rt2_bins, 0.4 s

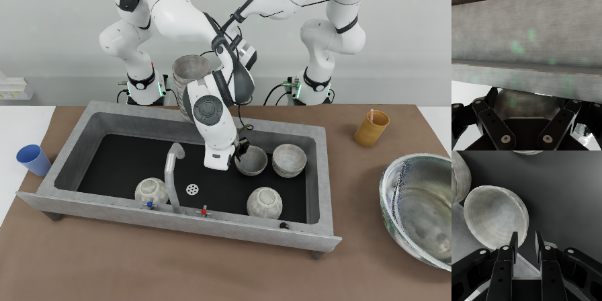R 521 2 103, -22 22 -95, 46 -83 -30, 26. L 348 -127 135, 87 -48 -10, 48 88 -1, 85. Camera 1046 -44 895, -58 2 -81, 1 100 2

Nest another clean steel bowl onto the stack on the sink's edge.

0 128 128 128 128 128 128 180 128 128 128 128 128 128 17
